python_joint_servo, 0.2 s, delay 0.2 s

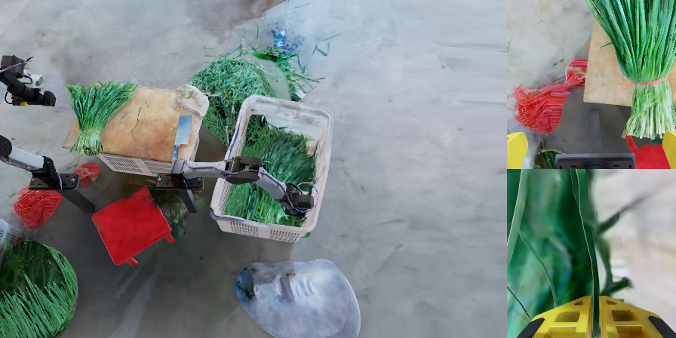R joints -102 160 110 -18 -3 -79, -103 -834 -151, -2 -39 -92, -37 -85 37, 4. L joints 0 76 86 -86 0 0, 243 277 252, 24 0 -97, -1 -100 0, 93. Camera -618 -603 1333, 46 0 -89, -1 -100 0
right.servo_j([-1.772, 2.788, 1.918, -0.306, -0.051, -1.374])
right.gripper.move(0.004)
left.servo_j([-0.009, 1.324, 1.498, -1.502, 0.000, 0.002])
left.gripper.move(0.093)

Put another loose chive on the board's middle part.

right.servo_j([-1.772, 2.702, 1.817, -0.305, -0.041, -1.374])
right.gripper.move(0.001)
left.gripper.move(0.094)
